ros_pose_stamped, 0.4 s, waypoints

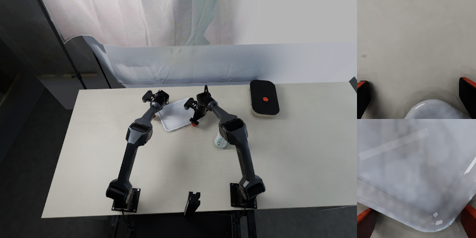R 448 -107 13, 1 3 -100, 80 -60 -1, 100. L 518 165 14, 17 30 -94, 84 -54 -2, 100. Camera -154 34 1020, 51 -1 -86, -3 -100 0
right_pose: {position: {x: 0.4479, y: -0.1069, z: 0.0129}, orientation: {x: -0.894, y: -0.447, z: -0.011, w: 0.011}}
right_gripper: {position: 0.0998}
left_pose: {position: {x: 0.5179, y: 0.1650, z: 0.0138}, orientation: {x: -0.864, y: -0.473, z: -0.149, w: 0.092}}
left_gripper: {position: 0.0998}

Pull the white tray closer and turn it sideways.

right_pose: {position: {x: 0.4066, y: -0.0406, z: 0.0121}, orientation: {x: -0.935, y: -0.355, z: -0.002, w: 0.011}}
left_pose: {position: {x: 0.5101, y: 0.1723, z: 0.0126}, orientation: {x: -0.884, y: -0.454, z: -0.092, w: 0.062}}
